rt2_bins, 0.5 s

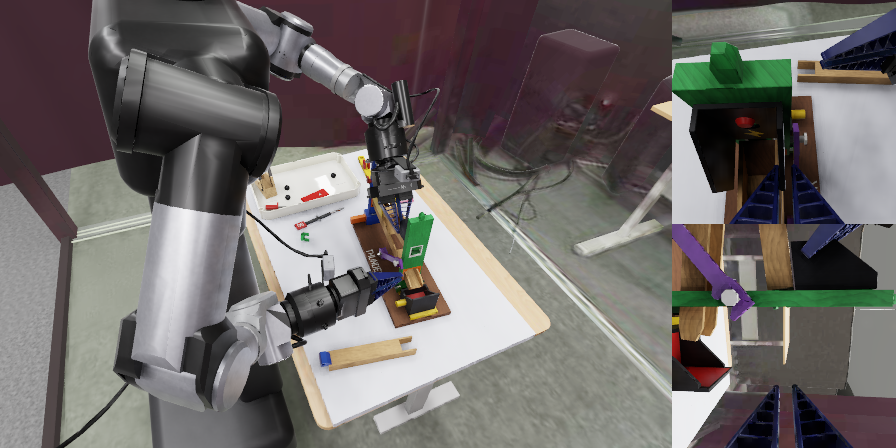R 281 -210 159, 99 13 -9, 9 3 100, 12. L 344 -108 178, -10 -71 -70, -99 14 -1, 11. Camera -19 -605 821, 26 64 -72, 92 -38 0

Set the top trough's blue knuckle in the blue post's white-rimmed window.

0 126 125 124 136 133 126 134 128 133 132 128 128 128 228
